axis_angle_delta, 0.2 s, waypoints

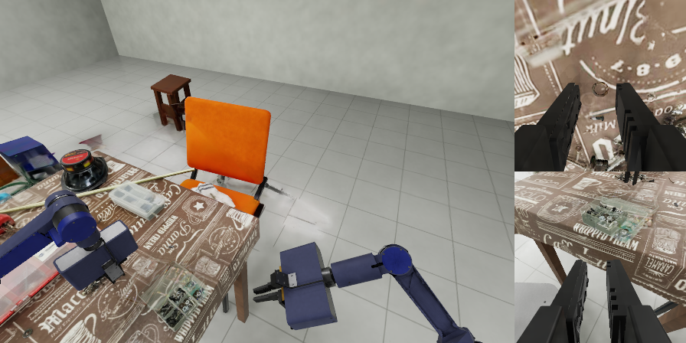R 522 -13 107, -2 88 -47, 100 2 -1, 11. L 608 366 21, 0 0 -100, -77 64 0, 20. Base. Camera 290 -2 657, 76 -1 -65, 0 -100 1

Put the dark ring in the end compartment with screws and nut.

right position: 0.0 0.0 0.0; rotation: -0.25 0.06 -0.97 0.3; gripper: 1.0
left position: 0.0 0.1 -0.3; rotation: 0.18 0.93 -0.31 0.3; gripper: 2.0
base: 0.0 0.1 0.0
